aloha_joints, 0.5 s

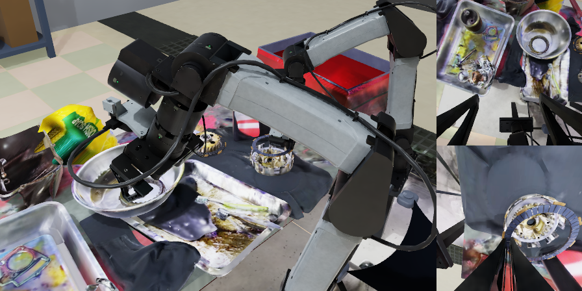R joints 29 99 70 -64 -1 -69, 252 -161 80, -6 0 -100, 99 15 -6, 8. L joints 13 78 98 -84 5 11, 275 357 309, 45 1 -89, 2 -100 0, 98. Camera -112 740 741, 46 -68 -57, -83 -55 0
[0.224, 1.357, 1.717, -1.473, 0.093, 0.186, 1.00, 0.514, 1.726, 1.223, -1.117, -0.025, -1.205, 0.08]

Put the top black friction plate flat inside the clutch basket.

[0.224, 1.357, 1.717, -1.473, 0.093, 0.186, 1.00, 0.516, 1.704, 1.222, -1.135, -0.031, -1.207, 0.00]
